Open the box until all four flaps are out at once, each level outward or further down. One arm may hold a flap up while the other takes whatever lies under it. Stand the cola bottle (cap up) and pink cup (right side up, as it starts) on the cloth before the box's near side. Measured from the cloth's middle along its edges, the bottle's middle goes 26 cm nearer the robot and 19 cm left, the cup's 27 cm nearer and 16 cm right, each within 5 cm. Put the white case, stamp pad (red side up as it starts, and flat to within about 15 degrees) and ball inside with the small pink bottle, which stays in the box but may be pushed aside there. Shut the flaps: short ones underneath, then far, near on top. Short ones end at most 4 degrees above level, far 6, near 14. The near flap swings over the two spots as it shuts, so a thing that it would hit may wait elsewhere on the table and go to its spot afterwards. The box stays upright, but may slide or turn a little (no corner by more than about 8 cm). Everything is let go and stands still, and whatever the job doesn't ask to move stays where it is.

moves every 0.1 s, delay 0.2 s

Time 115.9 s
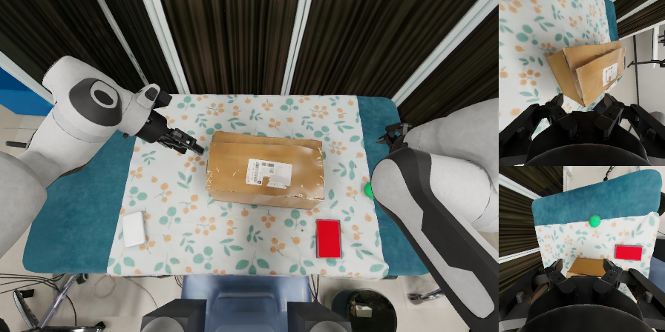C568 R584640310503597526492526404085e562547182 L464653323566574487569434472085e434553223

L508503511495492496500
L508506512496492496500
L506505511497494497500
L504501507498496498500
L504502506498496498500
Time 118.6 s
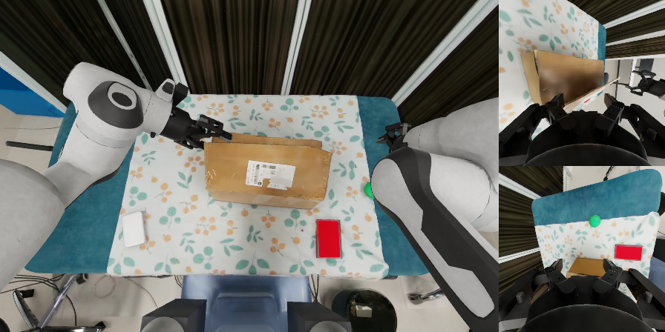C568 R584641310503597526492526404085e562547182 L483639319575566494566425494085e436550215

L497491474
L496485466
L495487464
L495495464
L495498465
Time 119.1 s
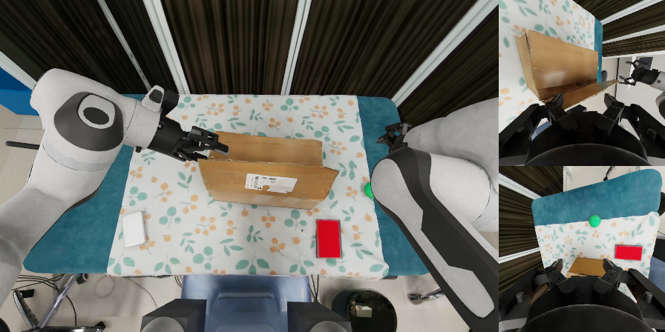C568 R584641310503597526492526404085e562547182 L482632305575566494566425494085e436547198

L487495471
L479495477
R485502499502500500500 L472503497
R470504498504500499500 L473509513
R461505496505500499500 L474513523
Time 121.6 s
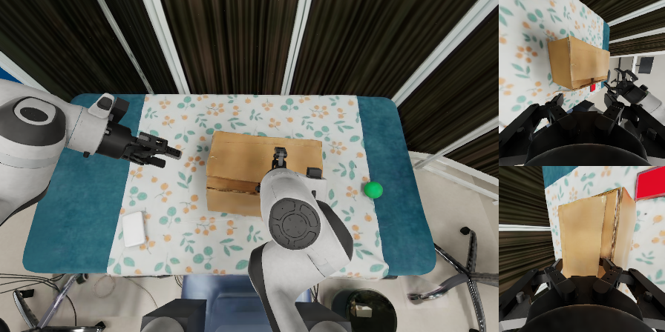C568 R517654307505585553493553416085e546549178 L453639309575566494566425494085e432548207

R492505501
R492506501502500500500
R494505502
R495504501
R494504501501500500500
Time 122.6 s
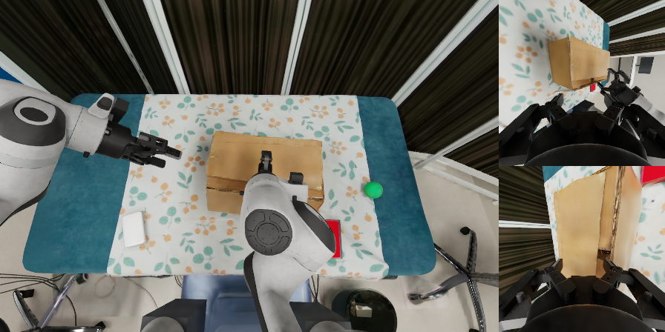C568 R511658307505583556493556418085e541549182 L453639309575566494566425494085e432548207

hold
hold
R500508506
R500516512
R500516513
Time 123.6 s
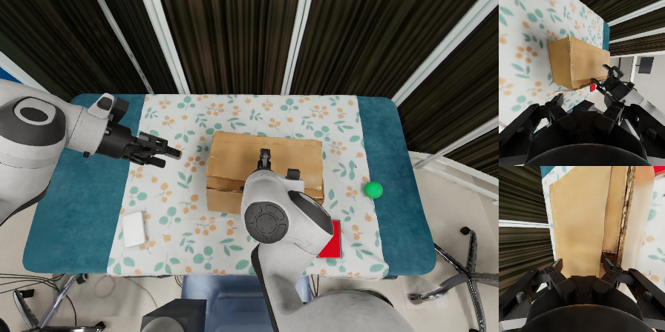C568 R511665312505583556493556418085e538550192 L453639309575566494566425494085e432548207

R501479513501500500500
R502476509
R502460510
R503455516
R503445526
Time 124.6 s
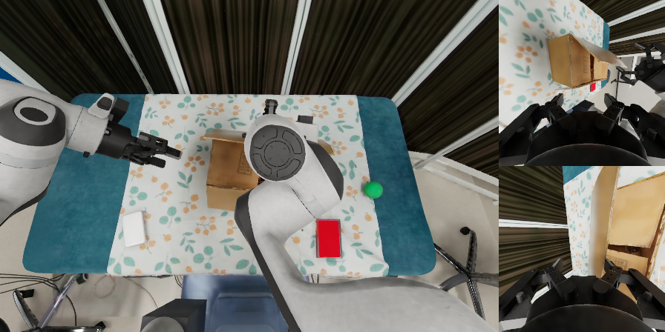C568 R513633334505582557492557418085e548548195 L453639309575566494566425494085e432548207

R501489532
R502493534
R502496532
R501497520
R503497513
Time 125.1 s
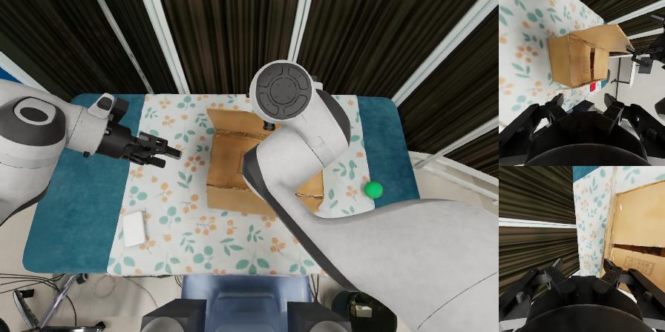C568 R515629351505582557493557418085e555550210 L453639309575566494566425494085e432548207

R504499512
R506500516
R506500514
R502499507
R503498502
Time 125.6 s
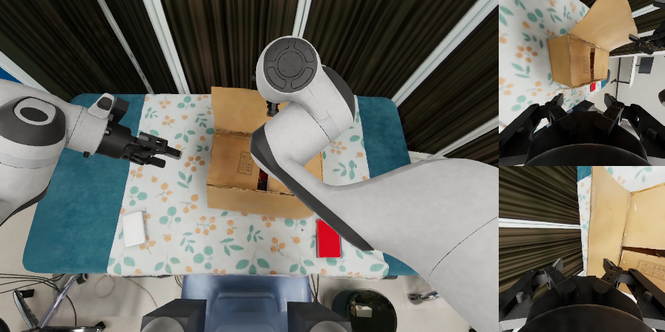C568 R517628359505582557492557418085e560552218 L453639309575566494566425494085e432548207

R505499500
R508499501
R507498500
R506498500
R505499499
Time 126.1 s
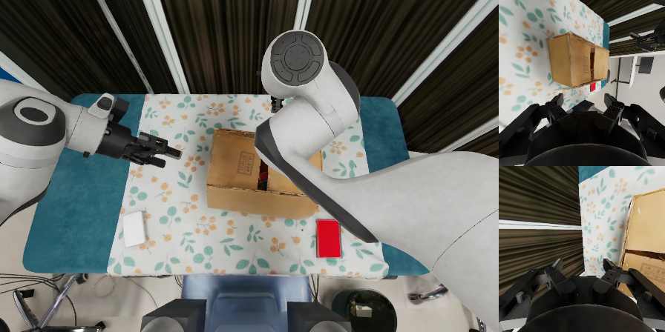C568 R520628360505582557493557418085e560553219 L453639309575566494566425494085e432548207

R503500499
hold
R500499498
R500499498
hold
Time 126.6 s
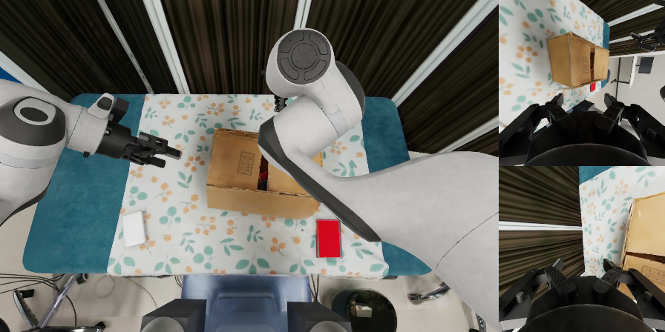C568 R522627360505582557493557418085e561552219 L453639309575566494566425494085e432548207

hold
hold
R506504487498494498500
R512509474496489497500
R516511468496489497500
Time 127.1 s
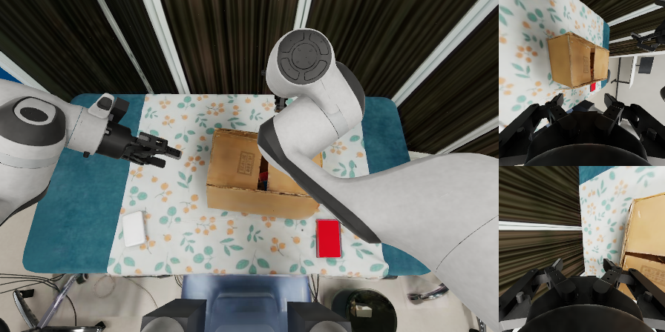C568 R522628359504583556497556417085e559552216 L453639309575566494566425494085e432548207

R514511469496488497500
R512511470496488497500
R515510470496488498500
R514510470496488497500 L515501504501500502500
R513511470496488497500 L529502507501500503500
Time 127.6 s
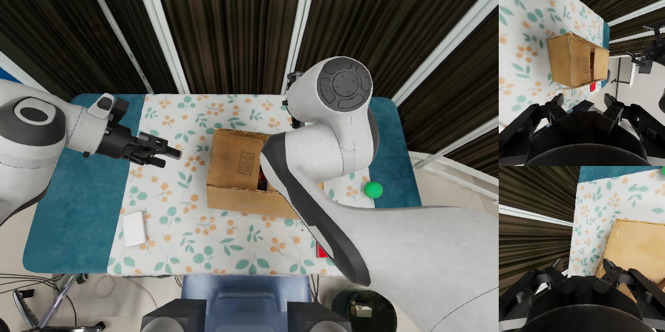C568 R531634343498587550519549415085e553548202 L453639309575566494566425494085e432548207

R514511470496489497500 L539502510500499503500
R514511470496488497500 L535503510500499503500
R513510470496487497500 L531503510
R513510470496488497500 L533503511500500502500
R513510470495488497500 L534503512500500503500
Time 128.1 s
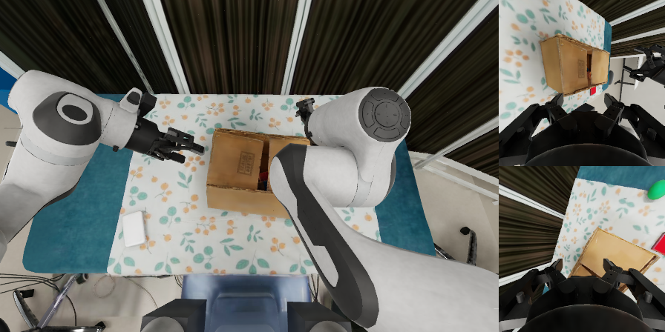C568 R539640327494590543541541419085e549548190 L470640313571571494570429493085e435548207

R513511470495488497500 L534504511500499503500
R514510471496488498500 L534504510500499503500
R514511470496488497500 L533508509500500503500
R514511469496488497500 L533510509500500503500
R513510470496488497500 L532512508500500503500
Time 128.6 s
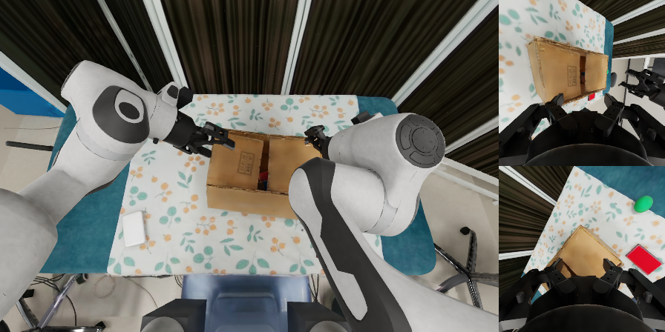C568 R547645312491594534561532427085e549548180 L487642318566575495574433493085e438549211

R514510471496488497500 L531514505500500503500
R514511470495488497500 L530517504500500503500
R514511470495489496500 L529519504500500503500
R514510470496488496500 L529520503500499503500
R514510470496488496500 L528521502500499503500
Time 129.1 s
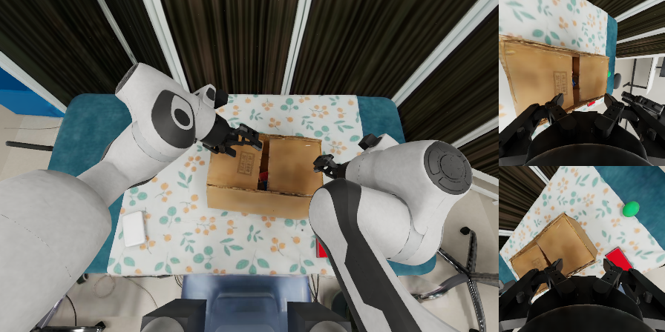C568 R555651296490597524577522441085e550549171 L504650320562578495578438493085e442551217

R515510470496488497500 L528522501501500503500
R516510471495488497500 L526520502500500503500
R515510471495488497500 L524518503500500503500
R515512470496488496500 L513509503
R515513470496488496500 L504503502
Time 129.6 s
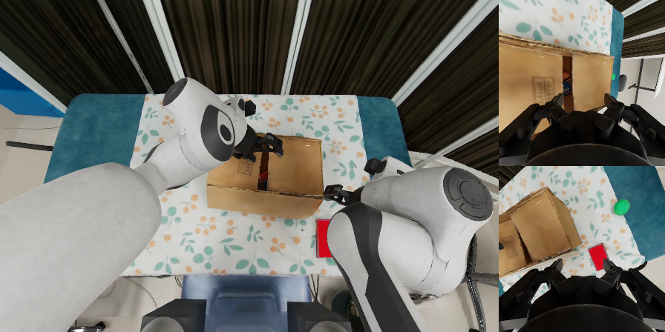C568 R563657281492599514590513459085e550552163 L517661320558581496581442492085e446554223

R513513472496489496500 L498499501
R510519481496490497500
R507528485497492497500
R506532488497493497500
R503533494498494498500
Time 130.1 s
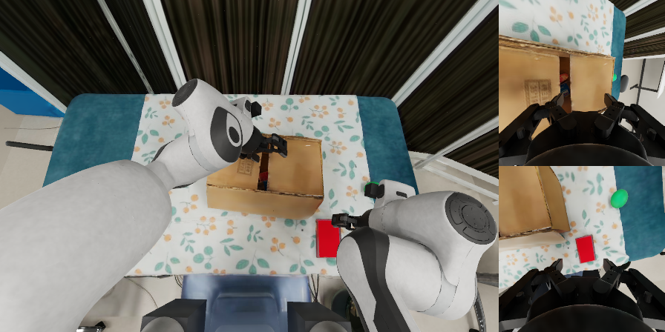C568 R570666268496600507597506477085e551553160 L518661321558582496581442493085e447554225

R500533500499496499500
R498536502499496499500
R498536501499496498500
R498534502499496498500
R498534502498496499500
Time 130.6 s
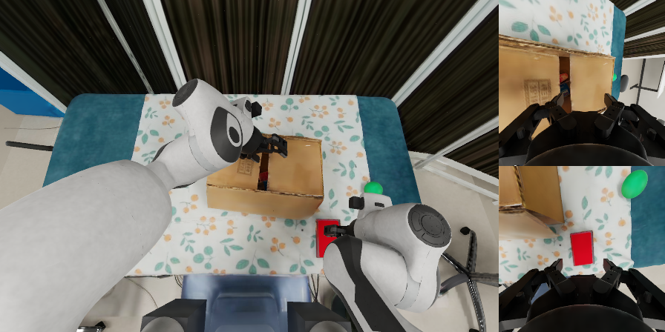C568 R570684266498600504599503485085e555548175 L518661320558582496581442493085e447554225

R499521502
R500516502499498499500
R500515501500497499500
R499522500
R499516501499498499500
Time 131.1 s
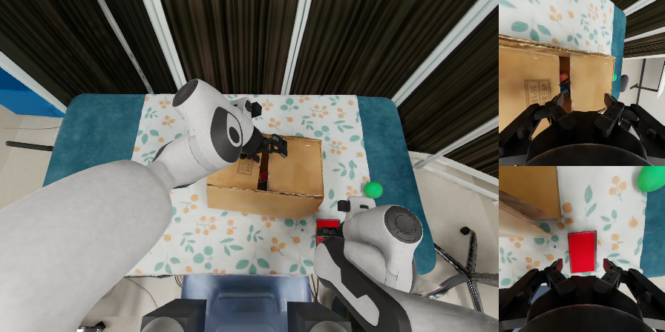C568 R569696267499600502599501490085e559547192 L518661320557582496581442493085e447554225

R499510502
R499508502
R500511501
R500510501499499499500
R499507501
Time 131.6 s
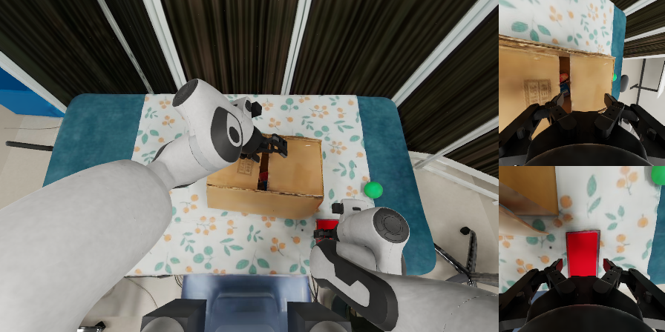C568 R569703266500600501600501491085e561548202 L518661320557582496581442493085e447554225

R499507501500499500500
R499508501
R499506501500499500500
R499503501
hold
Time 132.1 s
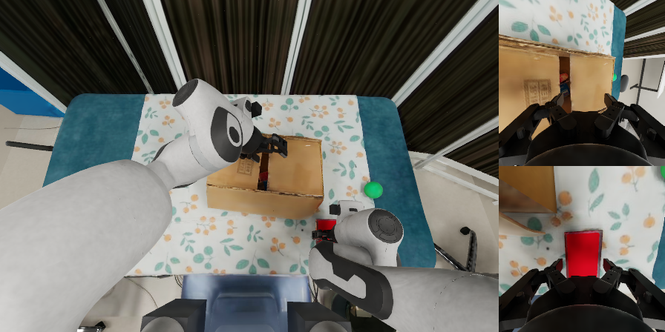C568 R569706267500600501600500493085e562549207 L518661320557582496581442493085e447555225

hold
hold
R500506500 L507506503
R500512500499501500500 L515512506
R500515501 L516516506500501500500
R501513502 L512514503
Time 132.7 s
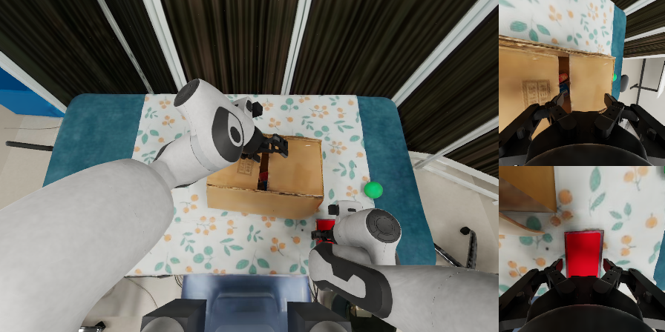C568 R568709266500600501600500493085e563550210 L521664321557582495581442493085e448555227

R500509501 L507510500
R499508501 L508509499
R499504500500500500477 L509509499
R499502500500500500477 L507508500
R499500500500500500479 L505495501
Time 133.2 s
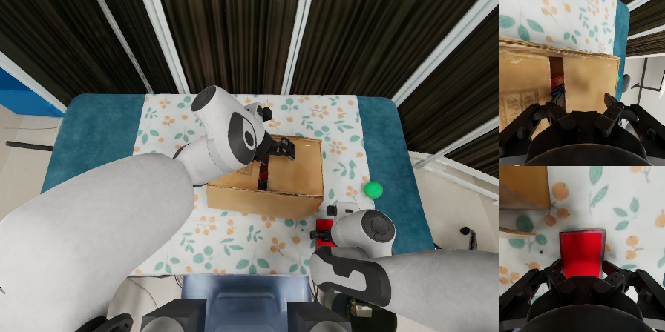C568 R569713267500600501600500492083e565552217 L526670322557582494582443492085e451558231

R499501499500500500489 L505484500
R504487499 L504481499
R508472500 L503485498
R508461501 L502490498
R502474500 L502493498
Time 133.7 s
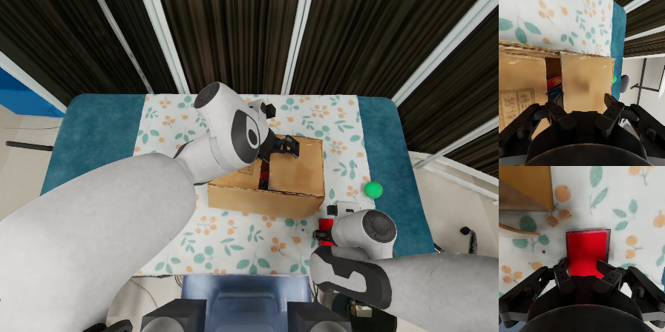C568 R570707267501600501600500492062e564550212 L528665322557582495581443492085e451558231

R510488506 L502495498
R522493515 L502499498
R530489521 L502500498
R528492521 L502500498
R525496520
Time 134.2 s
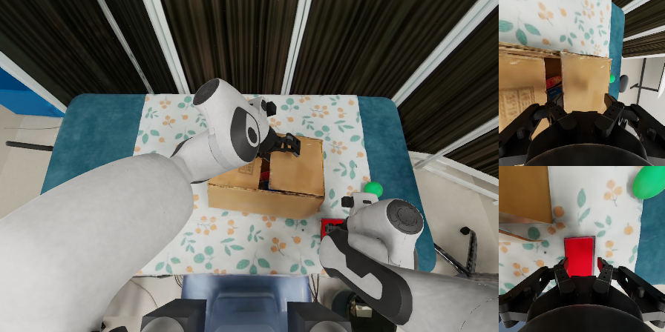C568 R579697273501600502600500492062e562548201 L528664322557582495581443492085e451557230

R526497520
R528496521499501500500
R527495521
R527496521
R527496521
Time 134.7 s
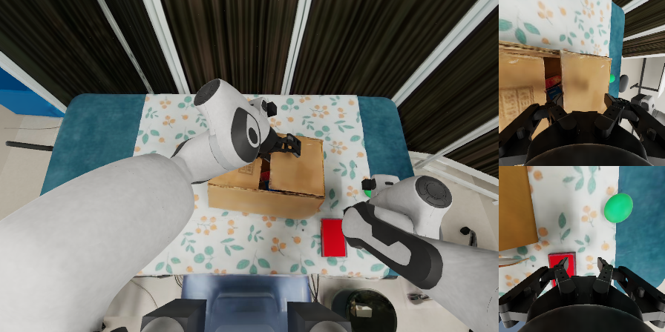C568 R593694284501600501600499491062e567549207 L528664322557582495581442492085e451557230

R527496521
R527496521
R526496521
R524496519
R520497516
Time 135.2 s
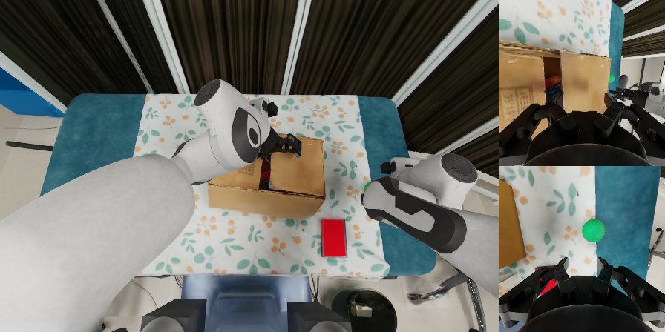C568 R607692295501600501600499491062e572552215 L528663322558582495581442492085e451557230

R516498512
R509498507
R506498506
R506499507
R508499507
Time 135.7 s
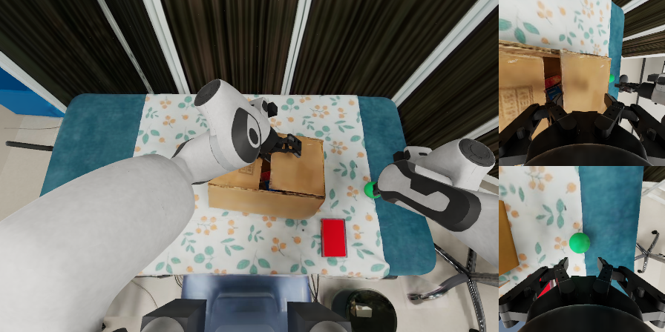C568 R615691301501600501600499491062e576554219 L528663322558582495581442492085e451557229

R507500506
R505499505
R504499505
R505499505
R505499504
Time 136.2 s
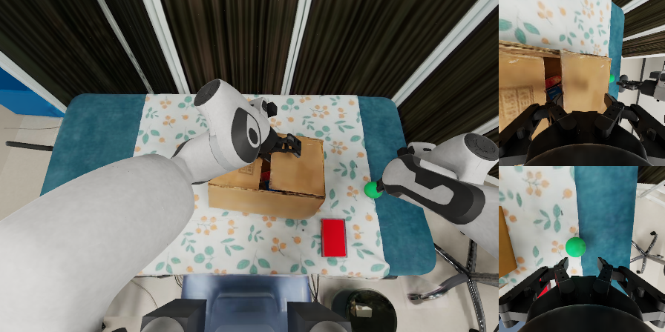C568 R618690304501600501600499491062e577555221 L528664322558582495581442492085e451557229

R503500503
R500500501
hold
hold
hold
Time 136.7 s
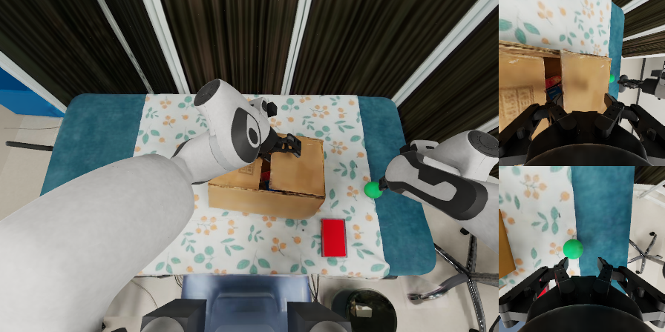C568 R620690305501600501600499491062e577555221 L528664322558582495581442492085e451557229

R487500491500500501523
R475500482500500501523
R468499477500500500521
R471499478501500499512
R473500479
R473500478
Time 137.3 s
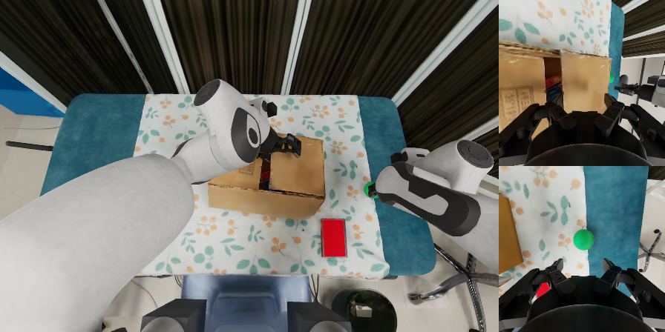C568 R609690297500600500600500491085e573552215 L528664322557582495581442492085e451557229

R472499478
R472499478
R473500478500499500500
R472500479
R472500479
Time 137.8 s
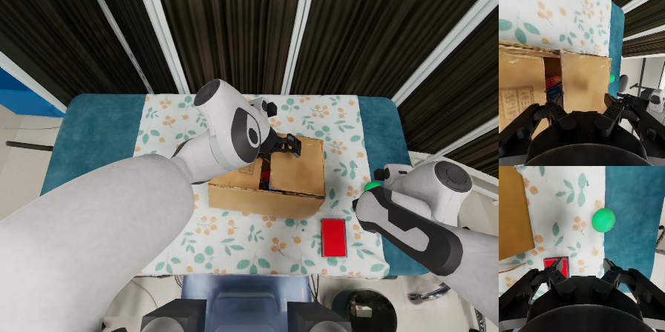C568 R595690285500600500600500492085e566549205 L528664322557582495581442492085e451557229

R472500479
R472501479
R472501479
R472502479501499500500
R479512484
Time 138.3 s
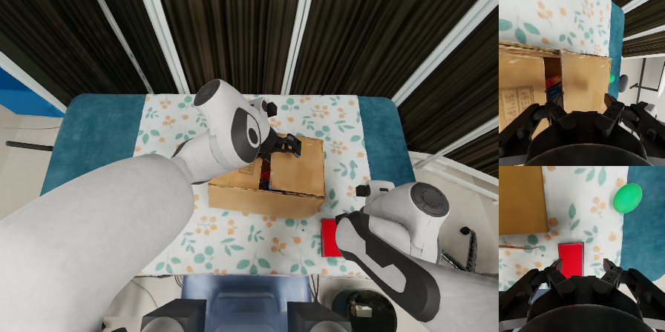C568 R580691273500600500600500492085e561547196 L528664322557582495581442492085e451557229

R488521491
R494524496
R494518498
R494510498
R497509498
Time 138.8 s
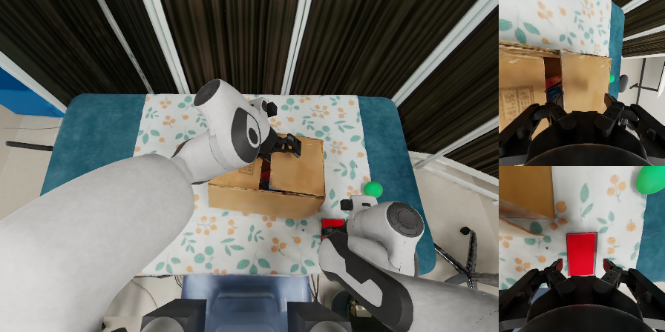C568 R574699268500600500600500493085e560547198 L528664322557582495581442492085e451557229

R500509500
R501509501
R501508501
R500507501
R500508500
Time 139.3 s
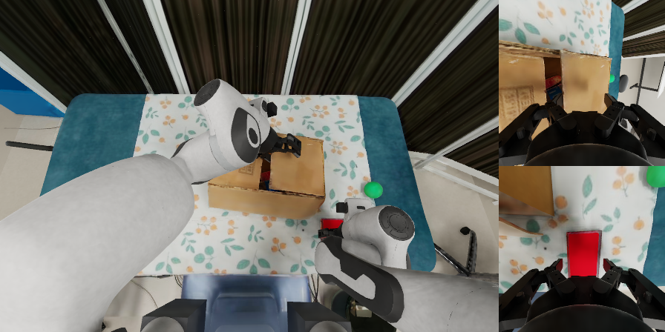C568 R573703267500600501600500493085e562548204 L528664322557582495581442492085e451557229

R500507501
R501504501
hold
hold
hold
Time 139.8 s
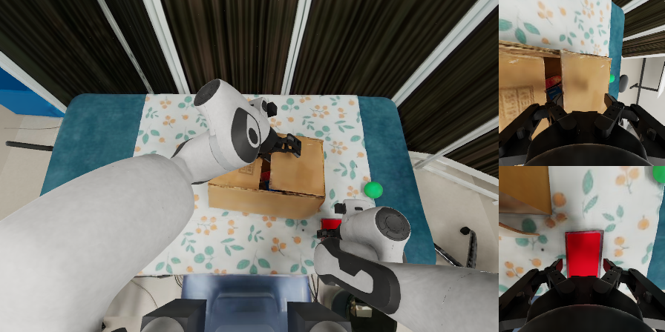C568 R573706267500600501600500493085e563549208 L528664322557582495581442492085e451557229

hold
R500505500
R501509499
R501510499500501500500
R501508501
R500506502
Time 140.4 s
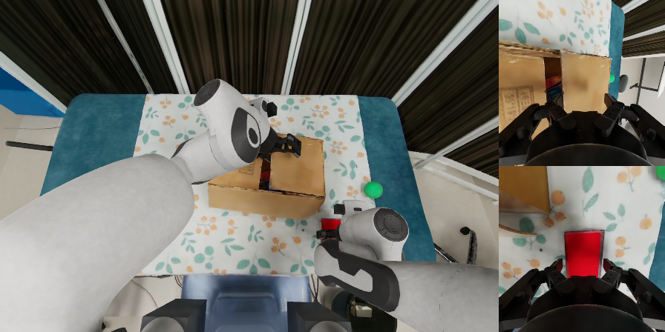C568 R573709267500600500600500493085e565550211 L528664322557582495581442492085e451557229

R500508501
R500508500
R500507501
R499504501500500500477
R500502501500500500477
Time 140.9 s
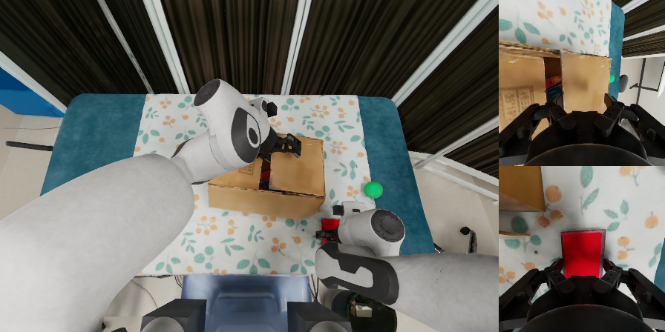C568 R573712267500600501600500492085e566551215 L528664322557582495581442492085e451557229

R500500500500500500480
R500501500500500500481
R500501500500500500481
R500501500500500500481
hold
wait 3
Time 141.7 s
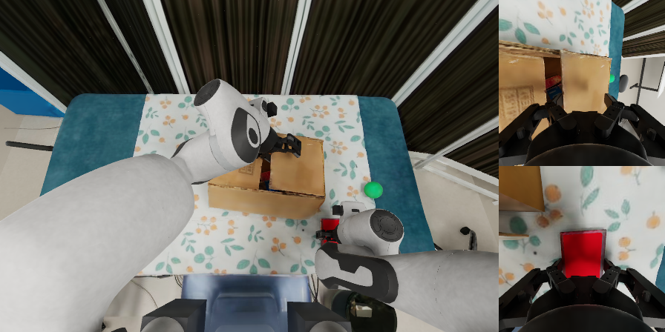C568 R573712267500600501600500492080e565551213 L528664322557582495581442492085e451557229

R502479501
R505456502
R515455509
R521475514
R525494518
R527494521
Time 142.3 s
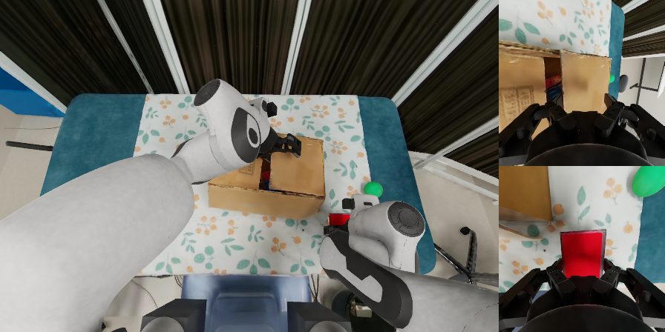C568 R578698271501600501600500492080e561548200 L528664322557582495581442492085e451557229

R525489521
R526493521
R528495521500501500490
R527494522
R525493521
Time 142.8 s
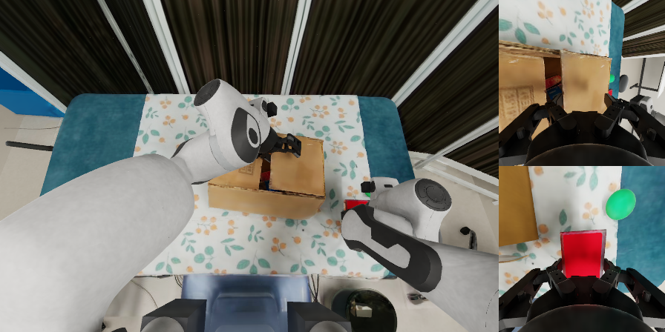C568 R593695282500600501600500491080e567549207 L528664322557582495581442492085e451557229

R526493521
R527493522
R527493522
R524494521
R520495517
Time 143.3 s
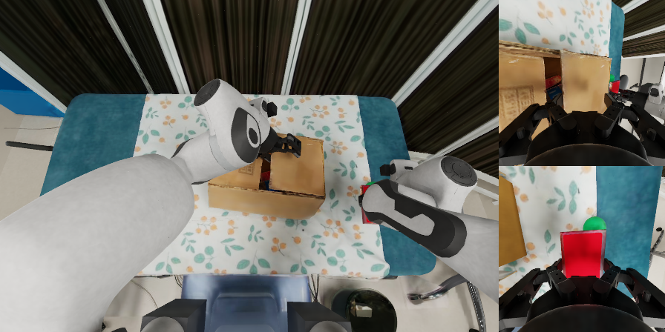C568 R607692294501600501600499491080e572552214 L528664322557582495581442492085e451557229

R516495514
R513495511
R511495509
R506497506
R505497505
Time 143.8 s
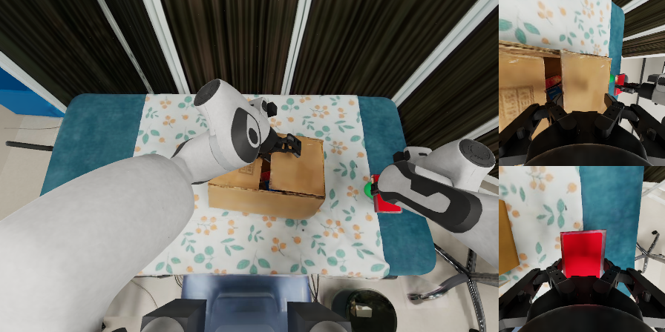C568 R615691301501600501600499491080e576554219 L528664322557582495581442492085e451557229

R504497505
R506496505499501500490
R505496505
R505497505
R504497505
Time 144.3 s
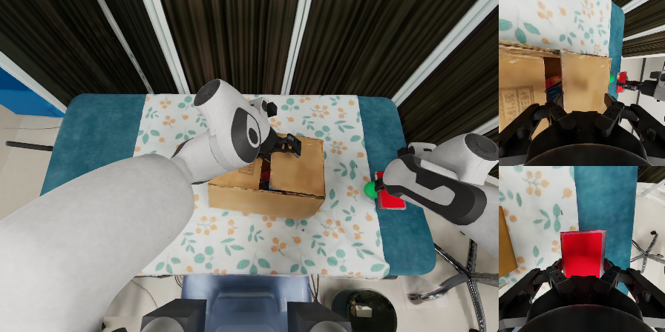C568 R618690303501600500599499490080e577555221 L528664322557582495581442492085e451557229

R503497503
R501497501
R499498500
R499498500
R499498500
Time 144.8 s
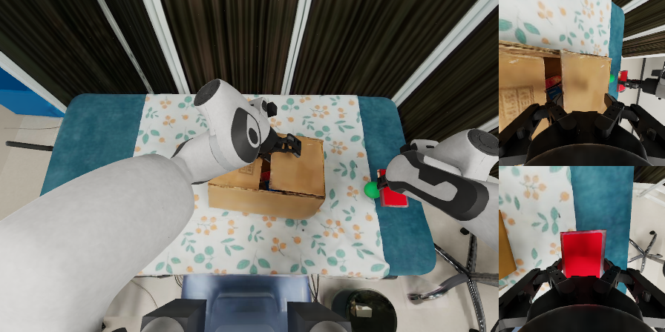C568 R620690305501600500599499490080e578556222 L528664322557582495581442492085e451557229

R499497500
R499497500
R499497500
R499497500
R499497500
R499498500
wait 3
L507477499
L515453499
L524441496
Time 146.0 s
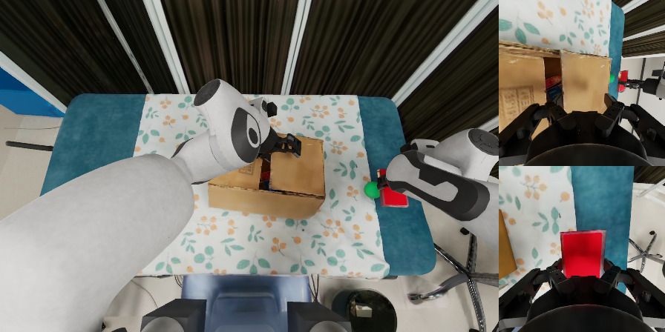C568 R619689305501600500599499490080e578555221 L529662322557582495581442492085e451557228

L526451495
L530466497
L536467497
L536475497
L532484498
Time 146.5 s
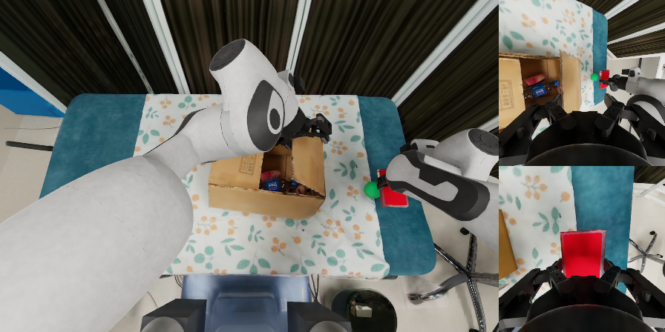C568 R619689305501600500599499490080e578555221 L545635320558581495581442492085e452555223

L529490499
L531491498
L534493497
L534497498
L534500499
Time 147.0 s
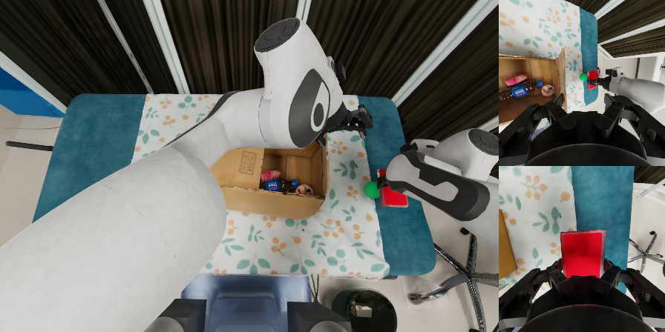C568 R619689305501600500599499490080e578555221 L562628318558582495581442492085e457557226

L533501499
L505507502501500508500
L477512505502500516500
L460512506502499520500
L465511504502500519500
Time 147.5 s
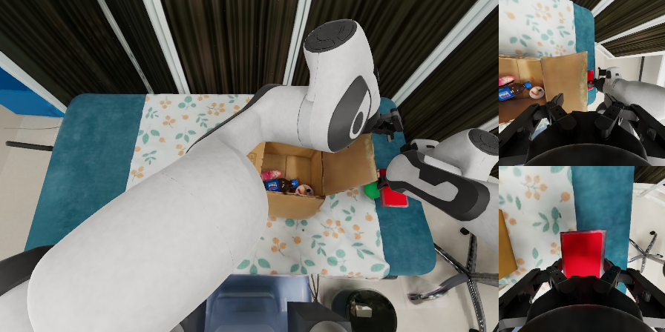C568 R619689305501600500599499490080e578555221 L568631318548588496587452491085e463561230

L469514502502500519500
L469515505502499518500
L468515506502500519500
L469516505502500519500
L471518504502500519500
